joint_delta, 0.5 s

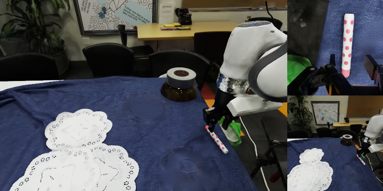R joints -3 12 -11 -155 9 167 36, 384 -112 60, -1 0 -100, 86 51 -1, 50. Camera 502 354 479, 27 -78 -56, -95 -32 -2

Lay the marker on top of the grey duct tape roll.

R506496498490503511502499
